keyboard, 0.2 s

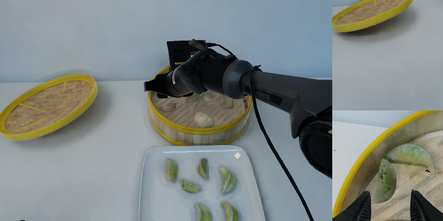R -12 458 514, -28 74 62, 96 16 24, 35. L -282 400 154, 2 37 93, 99 8 -6, 99. Camera 533, -3 72 69, 100 4 0

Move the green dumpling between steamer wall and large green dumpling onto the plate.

R> a3 f4 w2 e2 j1 x1
